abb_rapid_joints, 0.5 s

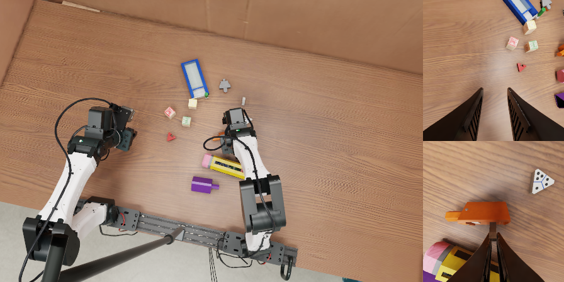R joints 22 108 65 -39 -2 0, 334 -115 32, 16 9 -98, 38 -93 -2, 9. L joints 3 67 44 -41 10 8, 276 234 132, 45 -15 -88, -16 -98 8, 37. Camera 55 -100 1172, 23 5 -97, 21 -98 0
T_ROB_R: MoveAbsJ [21.9,107.8,64.6,-39.4,-1.7,0.3], vmax, fine, tool0;
T_ROB_R: g_MoveTo 9.4;
T_ROB_L: MoveAbsJ [3.0,66.6,43.8,-40.5,9.5,7.9], vmax, fine, tool0;
T_ROB_L: g_MoveTo 37.0;

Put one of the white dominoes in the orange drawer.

T_ROB_R: MoveAbsJ [22.1,108.5,65.4,-38.8,-1.7,0.0], vmax, fine, tool0;
T_ROB_R: g_MoveTo 2.6;
T_ROB_L: g_MoveTo 37.8;
